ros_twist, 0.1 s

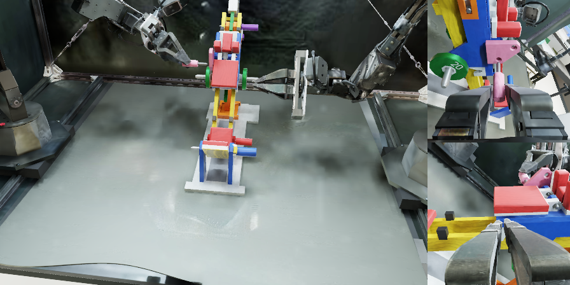R 105 -77 176, -1 100 0, 70 1 71, 0. L 143 91 204, -37 -86 -36, -71 1 70, 13. Camera -745 -87 587, 82 11 -56, 13 -99 0

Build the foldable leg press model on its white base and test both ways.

right_twist: {linear: {x: 0.000, y: 0.000, z: 0.000}, angular: {x: 0.00, y: 0.00, z: 0.00}}
right_gripper: {position: 0.000}
left_twist: {linear: {x: 0.007, y: -0.015, z: 0.005}, angular: {x: 0.00, y: 0.00, z: 0.00}}
left_gripper: {position: 0.006}
